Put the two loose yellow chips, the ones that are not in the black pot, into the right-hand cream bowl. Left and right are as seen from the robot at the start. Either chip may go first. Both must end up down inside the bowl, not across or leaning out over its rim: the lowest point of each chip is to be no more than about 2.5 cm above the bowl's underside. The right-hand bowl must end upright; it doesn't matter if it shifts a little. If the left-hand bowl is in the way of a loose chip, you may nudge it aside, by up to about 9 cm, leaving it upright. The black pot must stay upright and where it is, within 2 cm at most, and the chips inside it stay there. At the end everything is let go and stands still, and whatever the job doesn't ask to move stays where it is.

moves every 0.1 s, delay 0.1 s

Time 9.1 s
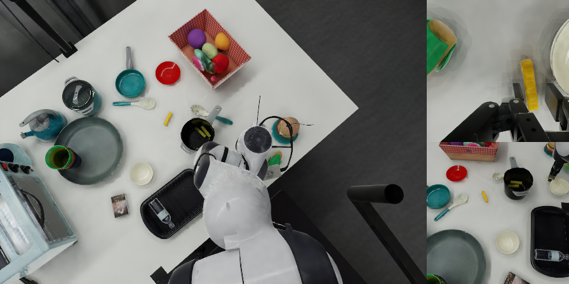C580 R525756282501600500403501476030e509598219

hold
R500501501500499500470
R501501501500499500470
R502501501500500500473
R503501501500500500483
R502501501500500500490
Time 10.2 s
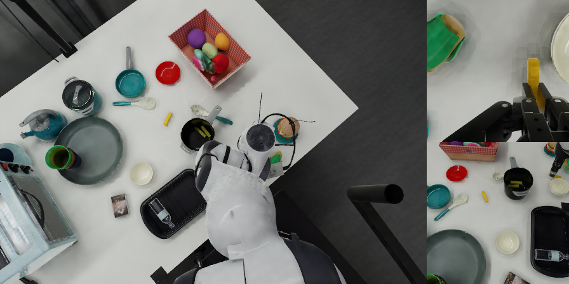C580 R525749283500600501403500476011e510594215

R496476487499515500490
R492487482499526499490
R489498477500531499490
R488501478500534499490
R489503477500531500490
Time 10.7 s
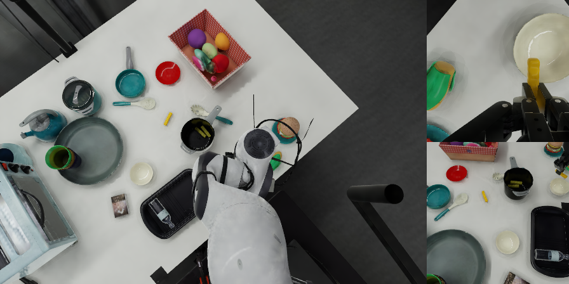C580 R521741275500600500401500516011e511587204

R488503479500528499490
R492501488500515499490
R498500496500503499490
R504499502
R503500500
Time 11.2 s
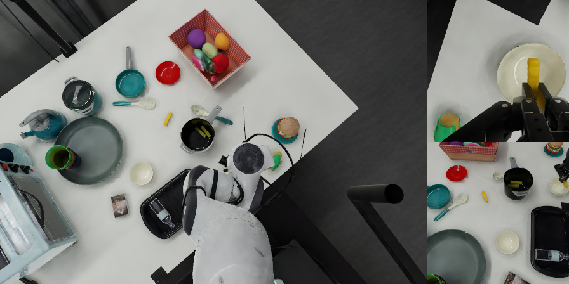C580 R517742269501600500411500545011e508586200

hold
hold
hold
hold
hold
